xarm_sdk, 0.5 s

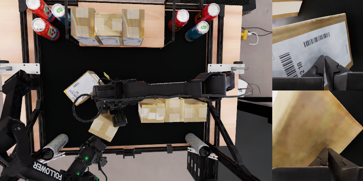R -147 72 103, -65 32 -69, 76 25 -60, 0. L -237 122 102, 57 -44 -69, -44 54 -72, 0. Camera 6 6 751, -8 -7 -99, 0 -100 7
right.set_servo_cartesian([-147.4, 71.7, 102.6, -139.2, -23.9, 88.9])
right.set_gripper_position(0)
left.set_servo_cartesian([-237.0, 122.0, 102.1, -133.8, 6.6, -134.0])
left.set_gripper_position(0)

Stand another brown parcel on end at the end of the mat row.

right.set_servo_cartesian([-100.5, 35.7, 105.0, -137.3, -24.1, 91.7])
left.set_servo_cartesian([-192.7, 56.9, 104.7, -125.8, 10.5, -131.2])
